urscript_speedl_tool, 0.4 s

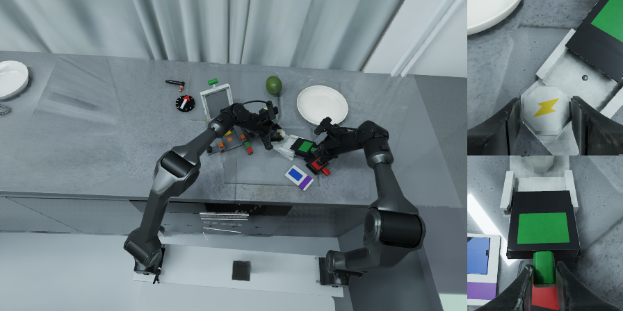R 288 793 440, -34 90 27, 62 0 78, 17. L 169 825 526, 76 65 8, 11 0 -99, 36. Camera 873, 1 88 47, 100 -1 0

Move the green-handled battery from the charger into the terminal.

speedl(in_tool([-0.018, 0.000, -0.021, 0.00, 0.00, 0.00]), a=5) # right
rq_move(255) # right
speedl(in_tool([-0.001, -0.001, -0.001, -0.01, 0.01, 0.01]), a=5) # left
rq_move(255) # left
